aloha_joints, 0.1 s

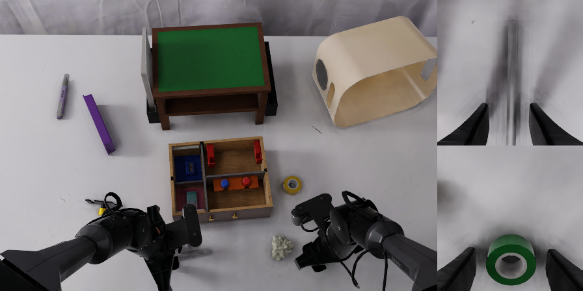R joints 14 99 -41 1 39 -7, 231 -205 15, -1 0 -100, 44 -90 -1, 59. L joints -34 99 -41 -27 28 68, 225 104 17, 5 -25 -97, -98 -21 1, 33. Camera -9 8 972, 45 1 -89, 2 -100 0
[-0.600, 1.725, -0.720, -0.464, 0.496, 1.189, 0.33, 0.238, 1.726, -0.722, 0.025, 0.683, -0.114, 0.59]

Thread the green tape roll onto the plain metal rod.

[-0.612, 1.732, -0.701, -0.474, 0.461, 1.207, 0.33, 0.240, 1.732, -0.719, 0.025, 0.663, -0.114, 0.60]
